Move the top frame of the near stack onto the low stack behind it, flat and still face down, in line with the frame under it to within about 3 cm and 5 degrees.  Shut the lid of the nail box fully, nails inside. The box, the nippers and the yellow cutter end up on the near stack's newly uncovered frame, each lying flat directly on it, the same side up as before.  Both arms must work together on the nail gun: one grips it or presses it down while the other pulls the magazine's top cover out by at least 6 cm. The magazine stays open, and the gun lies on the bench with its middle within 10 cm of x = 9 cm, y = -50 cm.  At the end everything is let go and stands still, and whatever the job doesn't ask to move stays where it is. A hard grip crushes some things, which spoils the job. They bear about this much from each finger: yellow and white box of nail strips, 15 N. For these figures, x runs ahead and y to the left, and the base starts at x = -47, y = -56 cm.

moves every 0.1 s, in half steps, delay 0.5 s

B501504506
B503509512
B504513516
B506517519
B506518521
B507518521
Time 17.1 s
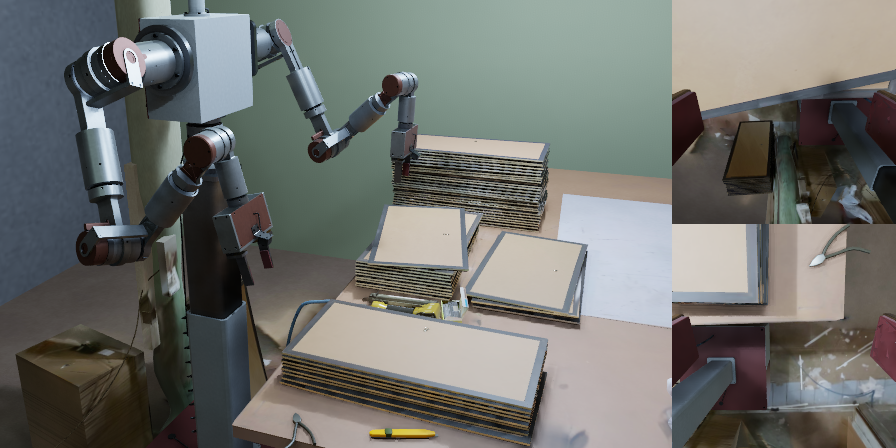C520 R462662590524597493462503408085e390648602 L560661776496600500461498408084e508636806 E500556

B507518521
B507518521
B507518521
B506519522
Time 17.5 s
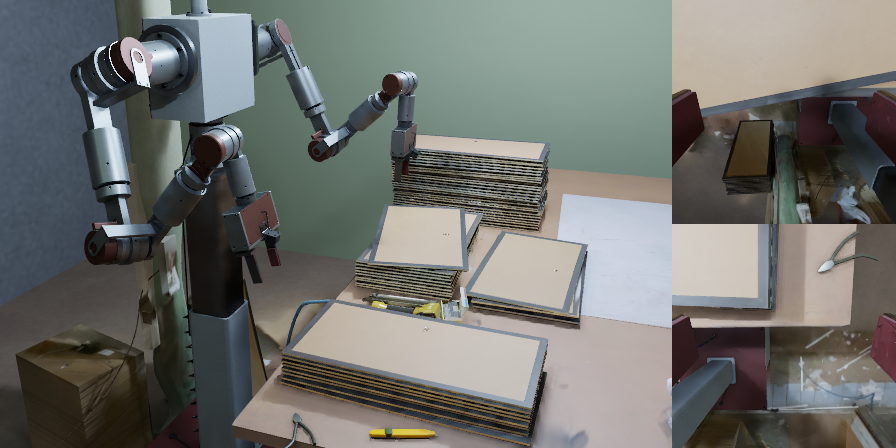C520 R467662594524597494464503407085e394648604 L561661782497600500464498407084e507636810 E500556

B506519522
B506519522
B507518521
B507518521
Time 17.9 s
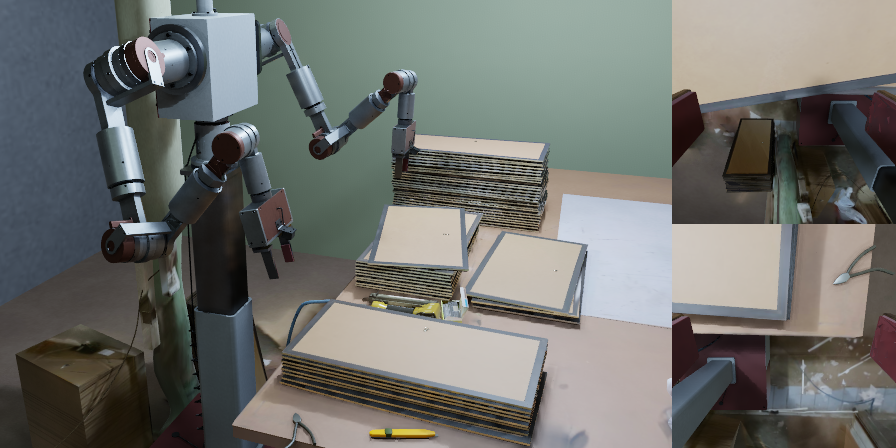C520 R475662600524597495468503405085e402648607 L562661791497600499467498406084e507636818 E500556

B507518521
B507518521
B506518521
B506518522
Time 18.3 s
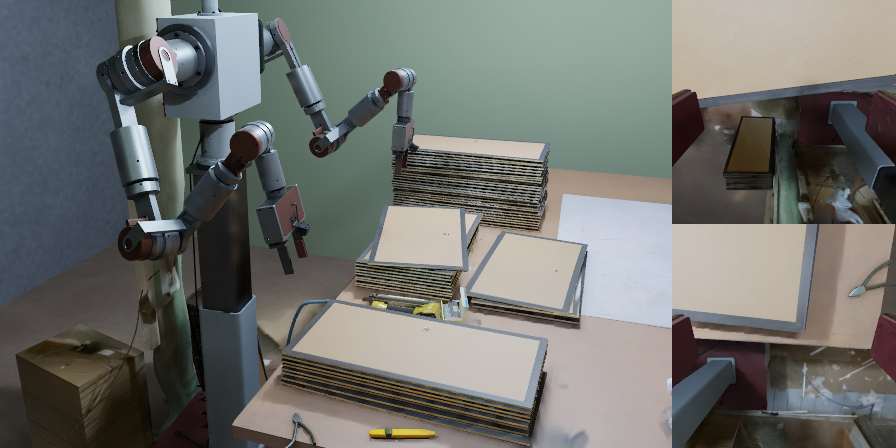C520 R483662606524597495471503404085e409648611 L562661801497600499471498404084e507636825 E500556

B506518522
B507518522
B507518522
B507518521
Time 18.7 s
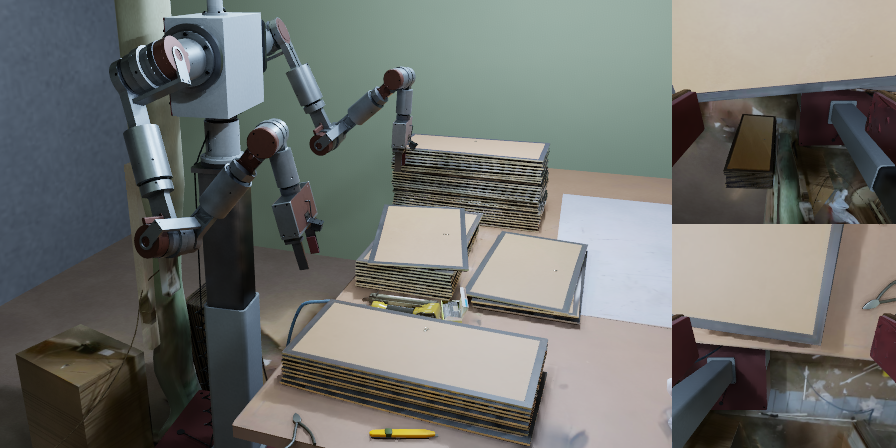C520 R490662612524597496475503403085e417648614 L562661810497600499474498403084e506636832 E500556

B507518521
B507518521
B507518521
B507518522
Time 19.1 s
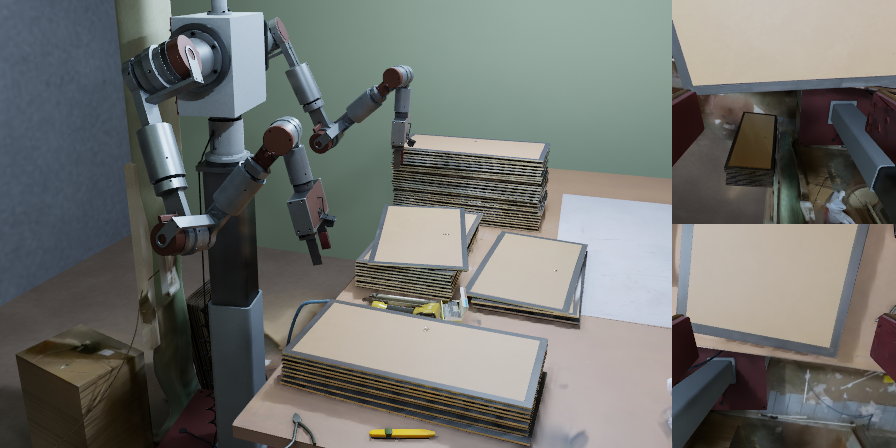C520 R497662619524597497479503402085e424648618 L562661819497600499478498402084e505636839 E500556

B507518522
B506518522
B506518521
B506518521
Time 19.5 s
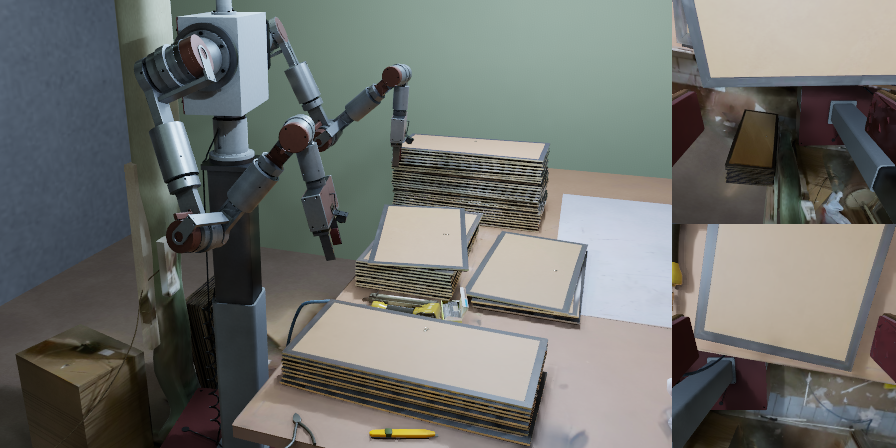C520 R504662626524597498482503402085e431648622 L561661828497600499482498402084e504636846 E500556

B507518521
B507518521
B507518521
B507518522
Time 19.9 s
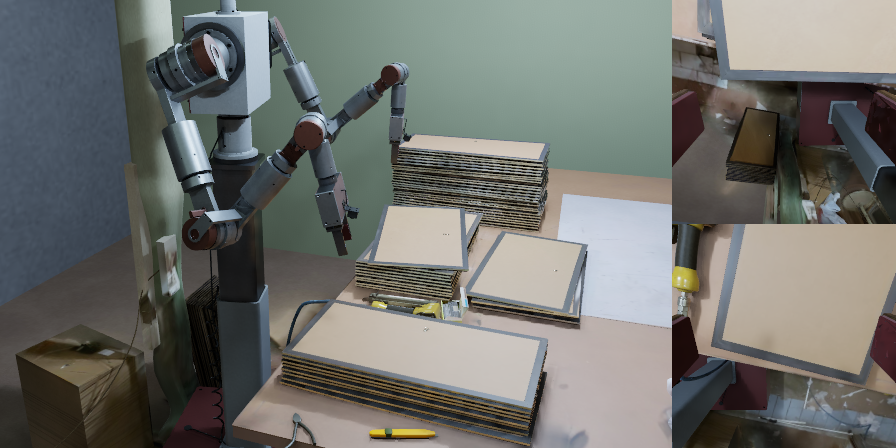C520 R511662633525597499486503401085e438648627 L560661838497600499486498401084e502636853 E500556

B507518522
B505513516
B504509510
B503505506
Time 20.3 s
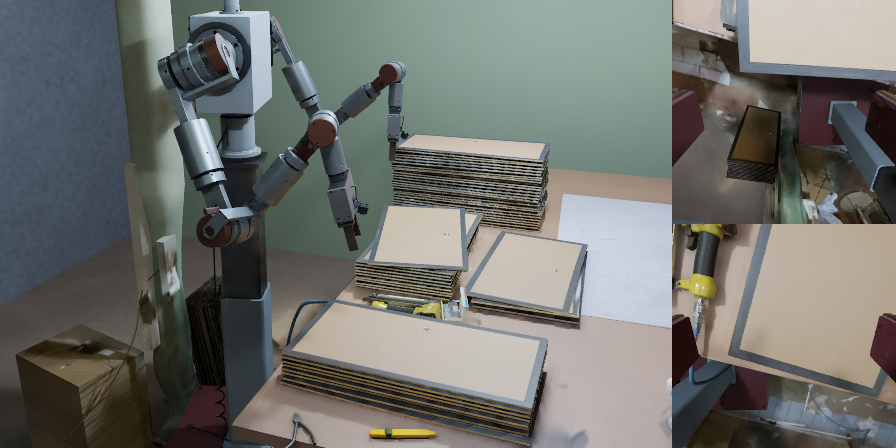C520 R518662641525597500490503401085e445648631 L559661847497600499489498401084e500636860 E500556

hold
hold
hold
hold
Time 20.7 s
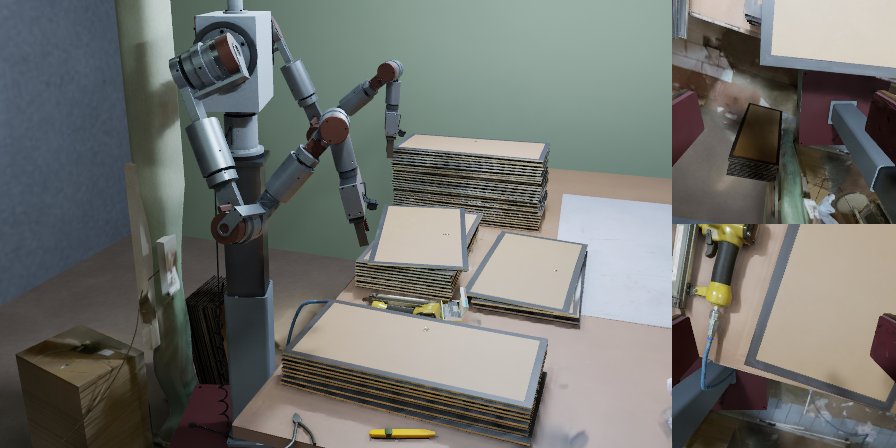C520 R523662648525597501493503400085e451648636 L557661855497600499493498400084e498636866 E500556

hold
R513506513502502500500e504502508
R549520553506504498500e520502531
R591536607512506493500e538504558
